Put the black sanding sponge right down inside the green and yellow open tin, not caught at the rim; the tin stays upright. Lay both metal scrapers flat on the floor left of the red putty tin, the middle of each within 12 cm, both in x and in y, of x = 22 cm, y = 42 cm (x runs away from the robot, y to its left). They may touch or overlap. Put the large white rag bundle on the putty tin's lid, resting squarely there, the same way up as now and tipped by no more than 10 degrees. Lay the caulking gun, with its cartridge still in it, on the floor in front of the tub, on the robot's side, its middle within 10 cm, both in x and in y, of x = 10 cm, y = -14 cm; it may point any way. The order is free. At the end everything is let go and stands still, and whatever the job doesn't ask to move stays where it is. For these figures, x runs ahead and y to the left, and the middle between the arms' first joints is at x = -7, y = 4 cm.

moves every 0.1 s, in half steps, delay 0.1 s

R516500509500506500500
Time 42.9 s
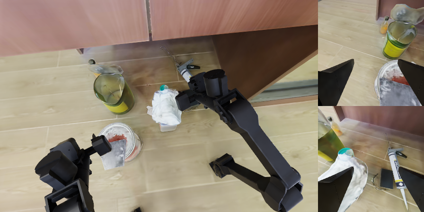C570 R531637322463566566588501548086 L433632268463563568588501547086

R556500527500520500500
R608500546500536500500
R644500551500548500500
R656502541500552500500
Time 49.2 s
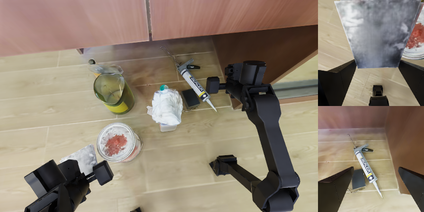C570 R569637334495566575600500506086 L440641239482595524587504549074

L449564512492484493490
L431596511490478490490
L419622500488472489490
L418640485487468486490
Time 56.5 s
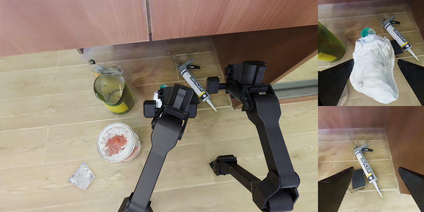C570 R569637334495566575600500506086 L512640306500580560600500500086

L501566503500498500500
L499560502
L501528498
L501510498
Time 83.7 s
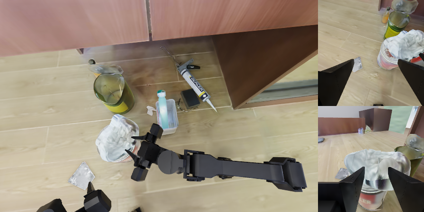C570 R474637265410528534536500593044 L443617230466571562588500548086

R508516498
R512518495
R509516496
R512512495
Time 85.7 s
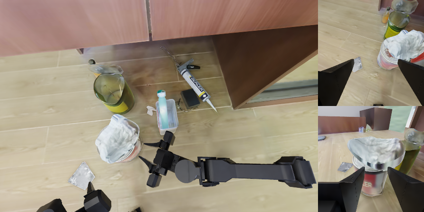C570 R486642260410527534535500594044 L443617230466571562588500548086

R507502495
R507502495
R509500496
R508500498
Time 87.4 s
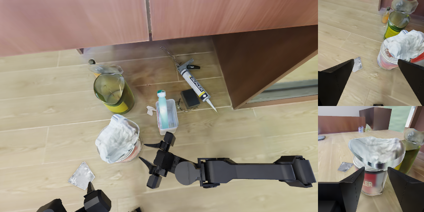C570 R482642260410528535536500593044 L443617230466571562588500548086

R425496522
R447500516
R475500507
R493498500
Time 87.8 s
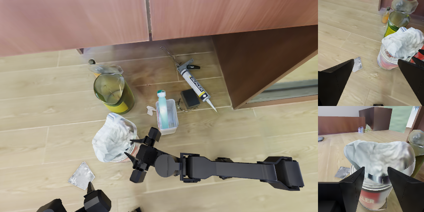C570 R471642263410528535536500593044 L443617230466571562588500548086

hold
hold
hold
hold
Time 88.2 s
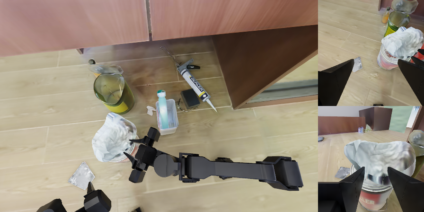C570 R471642263410528535536500593044 L443617230466571562588500548086

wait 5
R505512499
R507520495
R507520495
R513512494
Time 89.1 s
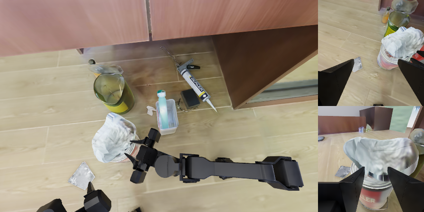C570 R472644262410528534535500594044 L443617230466571562588500548086

R519504490
R522504490
R521506491
R513504494
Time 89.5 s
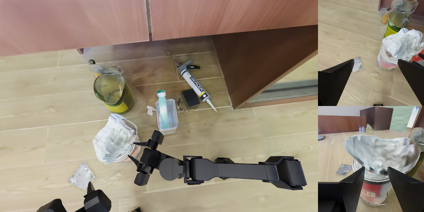C570 R475645261410528534535499594044 L443617230466571562588500548086

R512502495500500500540
R515500495500500500540
R516500496500500500528
R515502495500500500507
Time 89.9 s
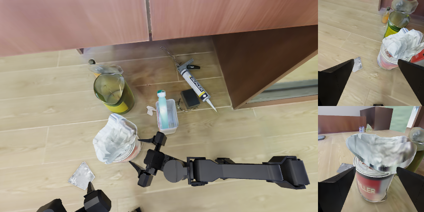C570 R478645260410527534535499594083 L443617230466571562588500548086

R513502494
R510500494
R510500499
R509500496
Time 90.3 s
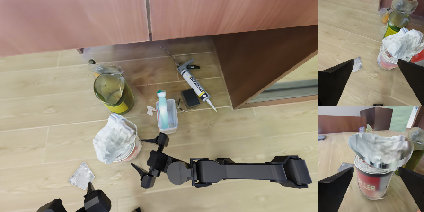C570 R480645259410527534535499594086 L443617230466571562588500548086

R511502497
R511502497
R509502496
R508500498
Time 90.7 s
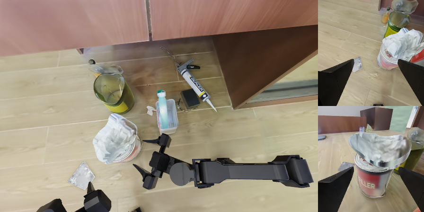C570 R482645258410527534535499594086 L443617230466571562588500548086

R508500498
R511500497
R509500496
R509502496
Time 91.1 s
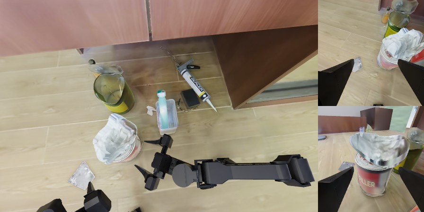C570 R484644257410527534535499594086 L443617230466571562588500548086

R507502500
R503502499
hold
hold
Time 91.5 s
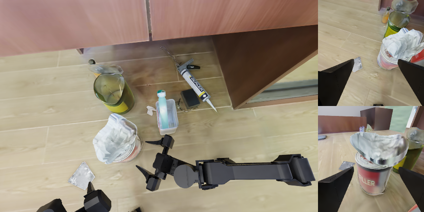C570 R484645257410527534535499594086 L443617230466571562588500548086

hold
R492506502500502500473
R481512505500504500473
R475514507500504500487
R474512506500504500508
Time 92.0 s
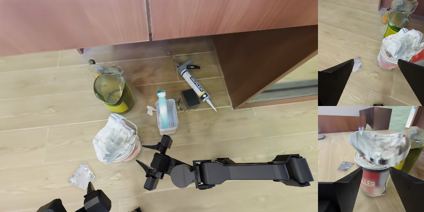C570 R482646258410527535536499593057 L443617230466571562588500548086

R475512507
R478512506
R484510504500502500500
R485504505
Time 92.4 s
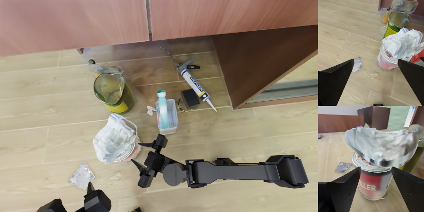C570 R478649259411527537538499592059 L443617230466571562588500548086

R483500506499502502500
R484500507500504500500
R485500505
R487500506
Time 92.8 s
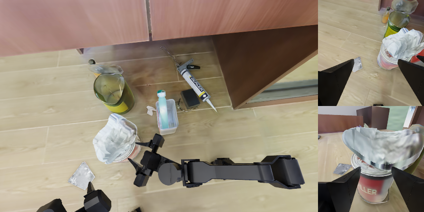C570 R474649260412527539540499592059 L443617230466571562588500548086

R488502505500502500500
R490502506
R489500503499502502500
R491500504
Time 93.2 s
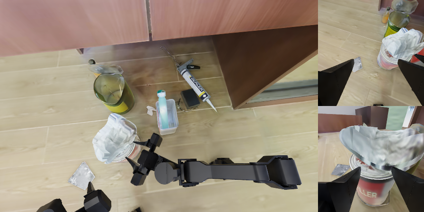C570 R472650261412527540541499591059 L443617230466571562588500548086

R493498505
R494500503
R492498502500502500500
R491500504
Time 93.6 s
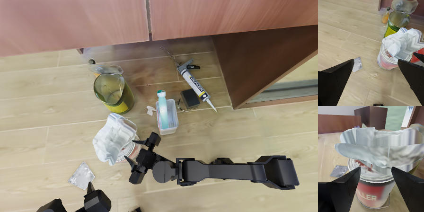C570 R471650262413527541542499591059 L443617230466571562588500548086

R493498505
R493500505
R493500505
R493500505
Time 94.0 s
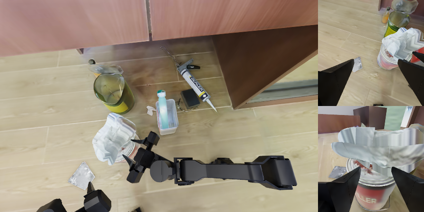C570 R469650263413527542543499590059 L443617230466571562588500548086

R491500504500502500500
R494498503
hold
hold
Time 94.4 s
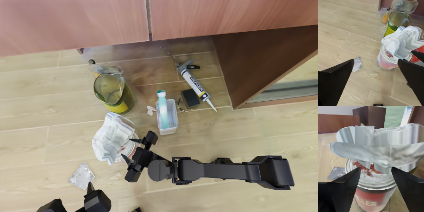C570 R468650264414527543544499590059 L443617230466571562588500548086

hold
hold
hold
hold
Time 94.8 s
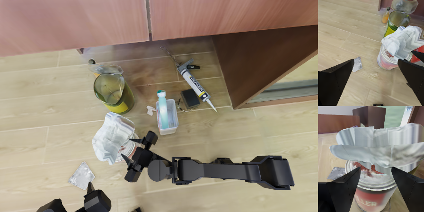C570 R468650264414527543544499590059 L443617230466571562588500548086

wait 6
R503488499
R505478499500498500500
R505472496
R505474496
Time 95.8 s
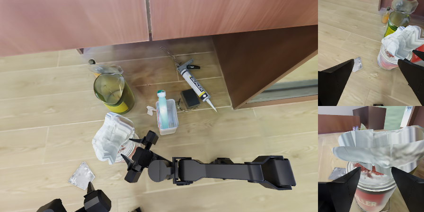C570 R468647263413527542543499590059 L443617230466571562588500548086

R504474498500498500500
R505472499
R503482499
R501494498
